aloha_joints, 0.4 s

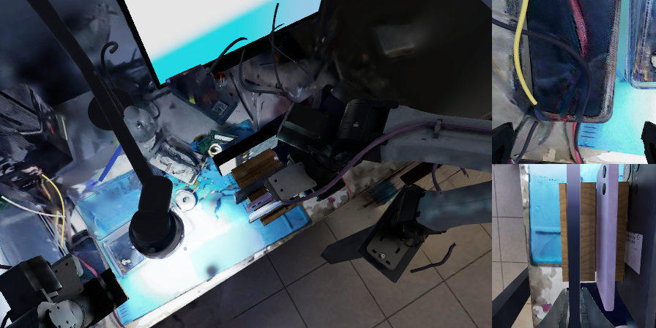R joints 18 77 53 -57 -12 -53, 221 -201 115, 8 24 -97, 95 -31 0, 5. L joints -12 110 79 -49 -1 1, 385 231 70, 17 -2 -99, -22 -98 -2, 89. Camera 184 12 762, 23 -26 -94, -75 -66 0
[-0.206, 1.924, 1.374, -0.847, -0.018, 0.011, 1.00, 0.315, 1.338, 0.921, -0.999, -0.209, -0.923, 0.06]

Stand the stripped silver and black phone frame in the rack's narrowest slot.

[-0.193, 1.966, 1.388, -0.799, -0.017, 0.036, 1.00, 0.315, 1.338, 0.921, -0.999, -0.207, -0.923, 0.00]
